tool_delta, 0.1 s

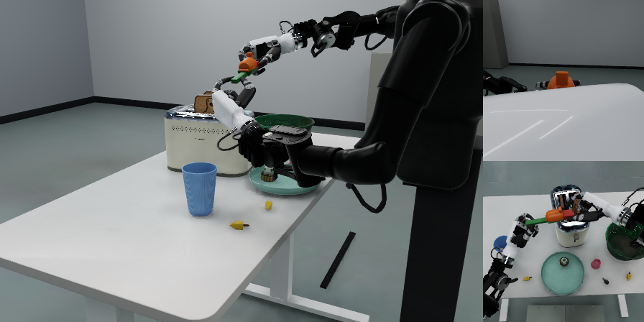R 29 129 1237, -37 8 -93, -93 -1 37, 40, tips -45 118 185, -46 178 203, -49 123 148, -68 130 137, -88 137 128. L -11 153 1125, 23 -78 58, -94 -2 34, 14, tips 37 116 189, 39 168 200, 43 125 148, 65 130 141, 85 134 133. Camera 403, 0 31 95, 100 0 0

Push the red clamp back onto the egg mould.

R502500493500500500507t500500500 L495501495501505500486t500500500i500499500
